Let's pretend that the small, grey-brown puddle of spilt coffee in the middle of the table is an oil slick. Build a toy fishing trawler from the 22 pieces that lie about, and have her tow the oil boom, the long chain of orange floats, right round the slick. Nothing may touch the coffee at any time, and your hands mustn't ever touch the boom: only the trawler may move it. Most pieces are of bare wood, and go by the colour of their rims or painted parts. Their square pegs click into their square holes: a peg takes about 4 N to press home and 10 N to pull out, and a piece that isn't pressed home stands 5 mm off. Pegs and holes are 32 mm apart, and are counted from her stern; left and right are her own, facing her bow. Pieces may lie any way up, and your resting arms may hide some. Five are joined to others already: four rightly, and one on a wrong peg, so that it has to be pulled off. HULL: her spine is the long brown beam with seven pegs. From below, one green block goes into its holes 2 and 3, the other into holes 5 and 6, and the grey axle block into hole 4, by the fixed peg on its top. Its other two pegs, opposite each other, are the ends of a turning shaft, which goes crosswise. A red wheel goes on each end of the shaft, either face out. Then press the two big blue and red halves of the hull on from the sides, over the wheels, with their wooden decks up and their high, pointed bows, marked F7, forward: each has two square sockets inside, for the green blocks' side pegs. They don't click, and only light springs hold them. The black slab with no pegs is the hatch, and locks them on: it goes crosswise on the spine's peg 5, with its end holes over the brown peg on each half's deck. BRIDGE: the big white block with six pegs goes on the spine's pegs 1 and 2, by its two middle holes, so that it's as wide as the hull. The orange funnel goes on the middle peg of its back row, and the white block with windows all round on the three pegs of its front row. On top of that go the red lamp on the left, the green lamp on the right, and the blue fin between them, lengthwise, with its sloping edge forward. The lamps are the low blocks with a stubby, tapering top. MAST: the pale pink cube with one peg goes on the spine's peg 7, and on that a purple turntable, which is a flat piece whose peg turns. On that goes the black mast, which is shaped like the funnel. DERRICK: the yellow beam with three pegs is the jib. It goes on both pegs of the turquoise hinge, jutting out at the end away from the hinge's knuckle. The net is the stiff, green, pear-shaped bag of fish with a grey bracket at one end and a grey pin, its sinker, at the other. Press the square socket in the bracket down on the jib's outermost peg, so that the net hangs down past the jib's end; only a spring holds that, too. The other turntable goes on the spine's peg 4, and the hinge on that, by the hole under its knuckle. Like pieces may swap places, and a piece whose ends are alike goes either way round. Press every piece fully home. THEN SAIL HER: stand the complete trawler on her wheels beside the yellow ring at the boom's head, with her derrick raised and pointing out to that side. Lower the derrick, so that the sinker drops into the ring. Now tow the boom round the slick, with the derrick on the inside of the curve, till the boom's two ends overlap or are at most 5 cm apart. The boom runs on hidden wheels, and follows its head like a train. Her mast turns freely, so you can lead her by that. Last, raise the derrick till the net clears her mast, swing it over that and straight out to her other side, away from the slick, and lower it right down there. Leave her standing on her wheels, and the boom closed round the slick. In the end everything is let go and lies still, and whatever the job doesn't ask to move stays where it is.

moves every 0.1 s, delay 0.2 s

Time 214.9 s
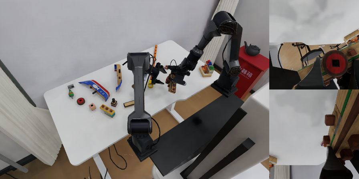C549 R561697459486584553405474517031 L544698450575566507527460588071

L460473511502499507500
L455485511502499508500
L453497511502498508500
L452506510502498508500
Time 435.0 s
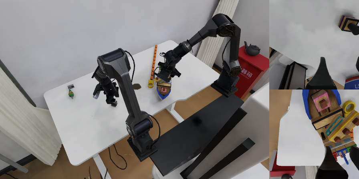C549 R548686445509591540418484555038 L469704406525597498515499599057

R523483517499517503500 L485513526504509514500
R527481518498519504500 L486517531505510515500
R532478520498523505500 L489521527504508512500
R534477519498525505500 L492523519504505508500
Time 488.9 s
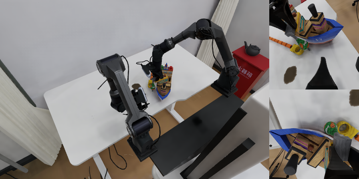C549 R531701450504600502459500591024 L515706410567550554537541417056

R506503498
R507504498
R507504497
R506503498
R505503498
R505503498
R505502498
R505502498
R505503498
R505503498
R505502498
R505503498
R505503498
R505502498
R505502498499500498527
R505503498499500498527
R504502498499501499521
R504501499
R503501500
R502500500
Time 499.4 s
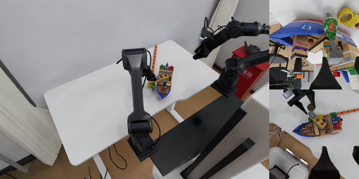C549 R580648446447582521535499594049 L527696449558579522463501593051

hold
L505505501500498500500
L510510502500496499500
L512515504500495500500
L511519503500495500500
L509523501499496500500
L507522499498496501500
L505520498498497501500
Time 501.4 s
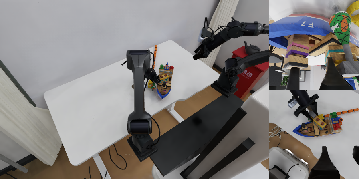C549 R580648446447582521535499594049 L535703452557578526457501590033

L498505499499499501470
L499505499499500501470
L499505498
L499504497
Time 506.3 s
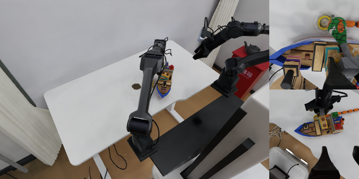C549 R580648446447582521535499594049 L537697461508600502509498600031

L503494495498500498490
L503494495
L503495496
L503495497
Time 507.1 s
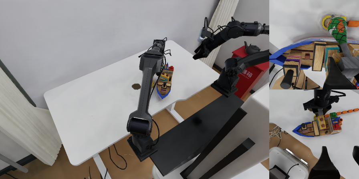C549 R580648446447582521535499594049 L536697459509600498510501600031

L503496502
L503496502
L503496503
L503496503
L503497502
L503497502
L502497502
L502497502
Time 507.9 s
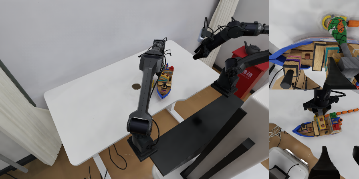C549 R580648446447582521535499594049 L536697459509600498510501600031

L500498503
L499498503
L498498503
L496497503
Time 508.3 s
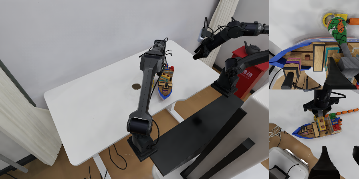C549 R580648446447582521535499594049 L538697458510599498510501599031

L496498503
L495501503500501497490
L494504502499502494490
L492508503498503490490
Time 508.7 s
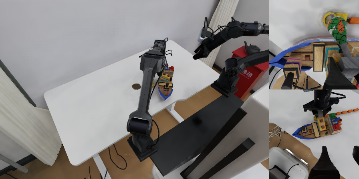C549 R580648446447582521535499594049 L538698458510599497510502599031

L491510503498503488490
L492511502498503488490
L492511502498502490490
L493511502498501487490
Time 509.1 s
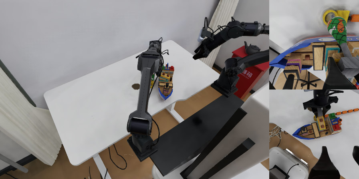C549 R580648446447582521535499594049 L537699459519598495513502599031

L493511503498501484490
L493510503498500486490
L494507503499500488490
L495505502498499489490
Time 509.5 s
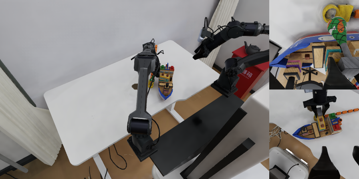C549 R580648446447582521535499594049 L536701459536593493515501599031

L496504501498499493490
L496502501499499496490
L497501500
L497501500
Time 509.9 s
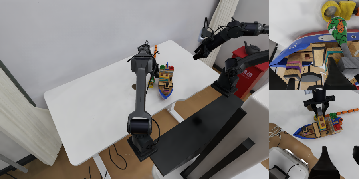C549 R580648446447582521535499594049 L535703460545589493515500599031

L497501500
L497501500
L497501500
L497501500
L498501499
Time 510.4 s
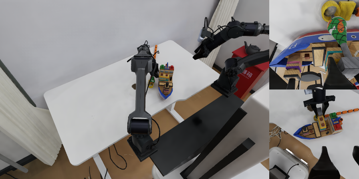C549 R580648446447582521535499594049 L535703460545589493514500599031

hold
hold
hold
L499500499499501500522
L499500499499501500522
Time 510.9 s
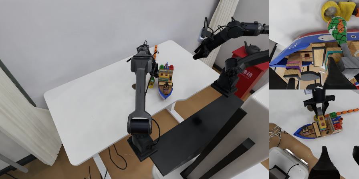C549 R580648446447582521535499594049 L535703460546589494514500599031

L499501499499501500518
L499505497
L499506497
L500505498
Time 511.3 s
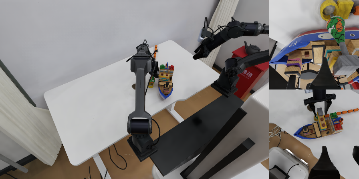C549 R580648446447582521535499594049 L535701461547588493514500599052

L500505498
L500505498
L500505498
L500504498
L500503499
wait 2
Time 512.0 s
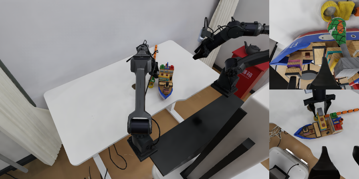C549 R580648446447582521535499594049 L534702461547588493514500599052

hold
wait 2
R503501503499503500500 L497492500500500500505
R506502506499505499500 L493484501501500500505
R515504512498510496500 L495471503507501498500
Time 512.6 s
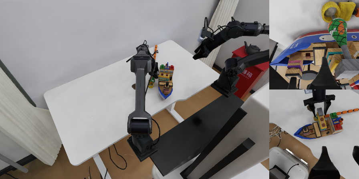C549 R580648446447582521535499593049 L534703460547588493514501599053

R524506516497515494500 L497459505514502496500
R530507517496518493500 L504458507520505496500
R533506516495519493500 L512462509524506495500
R534506513494519493500 L519469508524508496500
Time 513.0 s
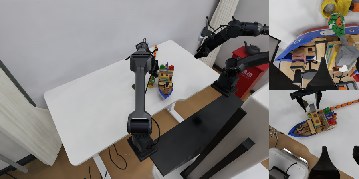C549 R584649449453584525544498590049 L534697459547588494517498598056

R534505509494519493500 L526473506524510496500
R533505505493519494500 L530477504524511498500
R533504503493520495500 L531479504524511499500
R531504500493519495500 L530480503524511500500
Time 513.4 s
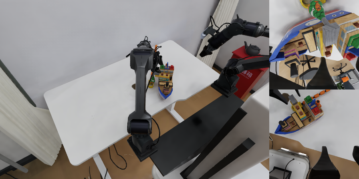C549 R596652455469590530565497576049 L540687460552585512528470591056

R529503497493518496500 L530481502524511501500
R522502496494514498500 L528482500523511503500
R515501495495511499500 L526483498523510504500
R507500496497505500500 L523484496523510506500
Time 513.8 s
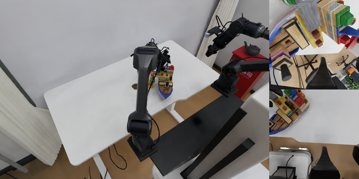C549 R606653456481594529578497562049 L549684460554581522539452579056

R502500497 L520484495523509507500
R500499498 L516485494523509509500
R499499498 L513486492523508510500
R499499498 L509487490522508512500
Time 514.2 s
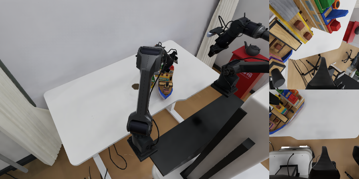C549 R610654455485595527583497555049 L558681457553578533553439559056

R499499498 L506488489521507513500
R499499498 L502489488519507514500
L499490486519507515500
L495491485517506517500
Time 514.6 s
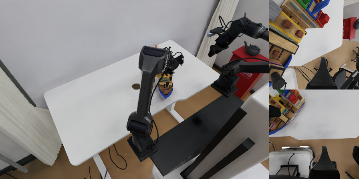C549 R610654455484595527584498555049 L563679451547576546568436535056

L492492484517506518500
L488493483515506519500
L486494482515507520500
L483495481513507521500
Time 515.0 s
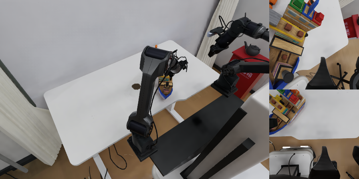C549 R610653455484595527584499555049 L563678445538575554582445518056

L480496481512506522500
L477499481510505522500
L474502480509504523500
L473506481508504523500
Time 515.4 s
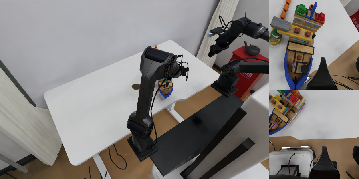C549 R610653455484595527584499555049 L559678437527575560594465502056

L471510481508504523500
L476516487507503518500
L483518492506502512500
L489518496504501508500
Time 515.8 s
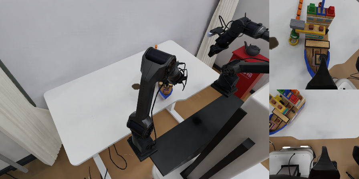C549 R610653455484595527584499555049 L551682430512576564599490494056

L492517497503501505500
L493514498503500504500
L494509499502499503500
L496507500
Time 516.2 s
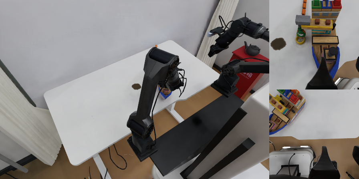C549 R610653455484595527584499555049 L548688428507574567600499490056

L498507500501499500500
L498508500
L498508500
L497508500501500500500
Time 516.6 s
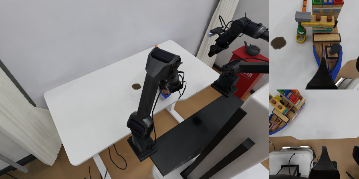C549 R610653455484595527584499555049 L548691427506574567599501490056

L497507500
L496504501
L495502501
L494500502
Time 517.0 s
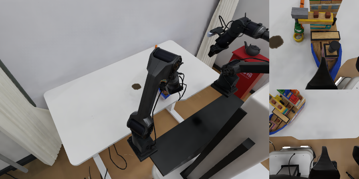C549 R610653455484595527584499555049 L549694427508574566599500488056

L494500502
L494500502
L495500502
L495500501
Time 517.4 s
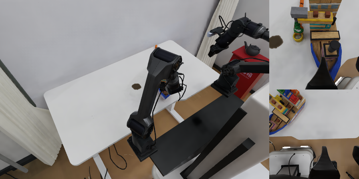C549 R610653455484595527584499555049 L549694427508574566599500488056

L497500501
L498500500
hold
hold
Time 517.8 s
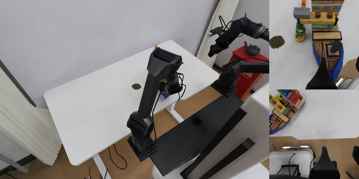C549 R610653455484595527584499555049 L548694427507574567599500489056

hold
L500505505
L501509511501499499500
L502512515
L505510518
L506507517
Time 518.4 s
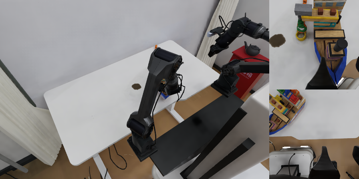C549 R610653455484595527584499555049 L546697428506574566600501490056

L506505515
L505504513
L505503512
L505502512
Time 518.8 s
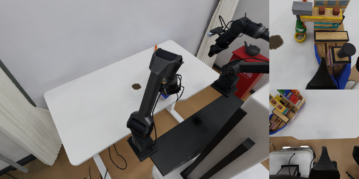C549 R610653455484595527584499555049 L547701431506574567600501491056

L505502512
L504502511
L504500509
L504498507
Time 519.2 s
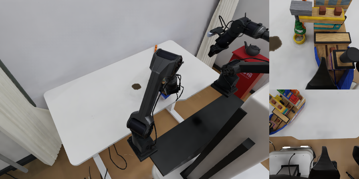C549 R610653455484595527584499555049 L547703433506574567600501491056

L504497506
L504497505
L504496505
L503497504
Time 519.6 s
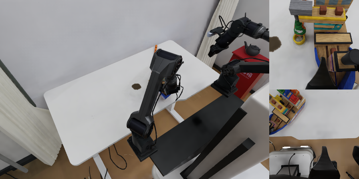C549 R610653455484595527584499555049 L547704434506574567600500491056

L502498503501500500460
L501499501501500500460
L501499500500500500460
L500500500500500500470
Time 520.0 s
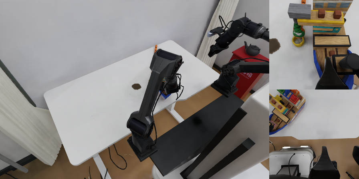C549 R610653455484595527584499555049 L548703435507573568600500490036

L500500500500500500470
L500500500500500500470
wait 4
L495501493500504501490
L491502486500508501490
L485503478500512500490
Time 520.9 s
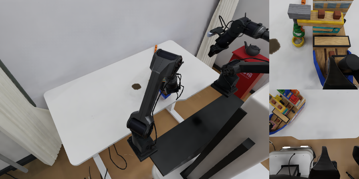C549 R610653455484595527584499555049 L548703435507573568600500490031

L480503473500514500490
L476502470499515500490
L474501468499516500490
L472502468498513500490
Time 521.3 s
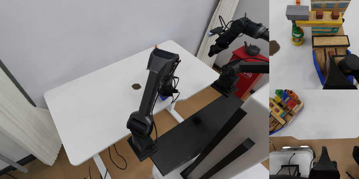C549 R610653455484595527584499555049 L545704430516572568597500477031

L470501469498510500490
L467501471498502501490
L465502472498496501490
L463501475498491500490
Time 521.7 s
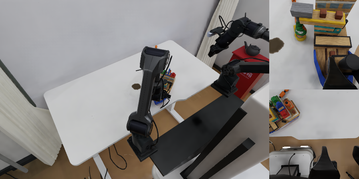C549 R610653455484595527584499555049 L535703422525572565593500464031

L460501477498489500490
L459501480498487500490
L459501482499486501490
L459501484499485501490
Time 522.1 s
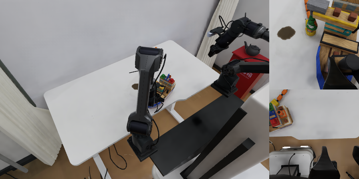C549 R610653455484595527584499555049 L524703415520572566596500472031

L459501486499485500490
L457502488499483500490
L457501489499482500490
L459501492498483500490
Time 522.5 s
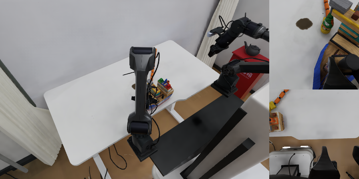C549 R610653455484595527584499555049 L511703412509572569599500487031

L459501493498483500490
L458501496498483500490
L458501499499483500490
L459501502498484500490
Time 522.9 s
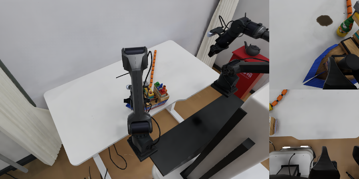C549 R610653455484595527584499555049 L498703411497572569600500505031

L460501505498485500490
L460502508498486500490
L460501510498486499490
L460501512498487499490
